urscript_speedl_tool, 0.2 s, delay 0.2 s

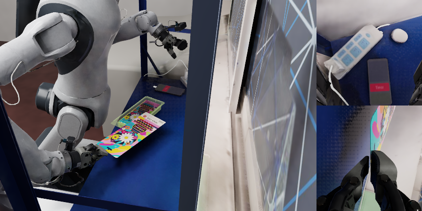R -201 737 800, 73 28 62, 21 -96 19, 2. L 124 579 1372, 73 58 -35, -45 3 -89, 121. Camera 803, 0 55 84, 100 0 0

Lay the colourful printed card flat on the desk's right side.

speedl(in_tool([-0.139, -0.067, -0.144, -0.01, -0.15, 0.07]), a=5) # right
rq_move(255) # right
speedl(in_tool([0.000, 0.000, 0.000, 0.00, 0.00, 0.00]), a=5) # left
rq_move(0) # left
